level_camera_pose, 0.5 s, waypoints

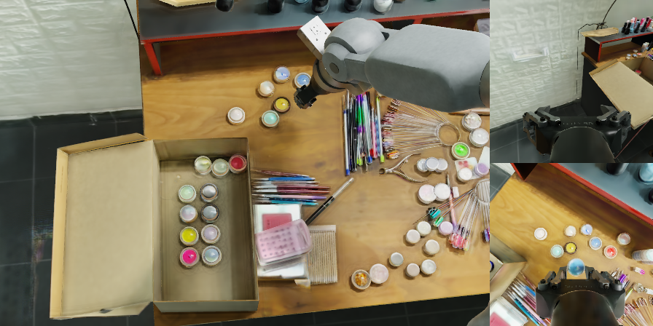R 122 1089 508, -15 97 19, 77 0 63, 35. L -561 935 101, 23 59 78, 96 1 -29, 102. Camera 1201, 0 95 32, 100 0 0
R531772377485597519577500563035 L360734275523559578596501471102

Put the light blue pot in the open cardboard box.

R525767366480597514561500579028
